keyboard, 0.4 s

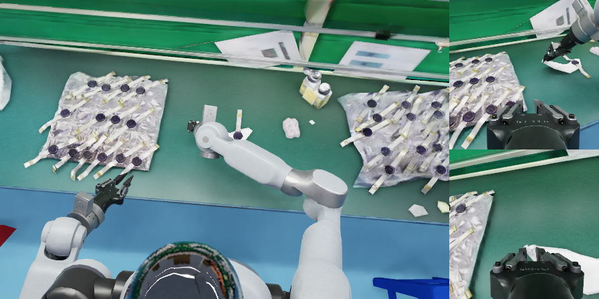R -86 1192 571, -21 81 55, 97 25 -1, 18. L -290 1085 333, 33 59 74, 91 0 -41, 21. Camera 1246, 1 93 37, 100 -1 0

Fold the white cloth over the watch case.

R> d12 r18 s2 j6 x18 L> d36 f10 w24 i1 e2 x21
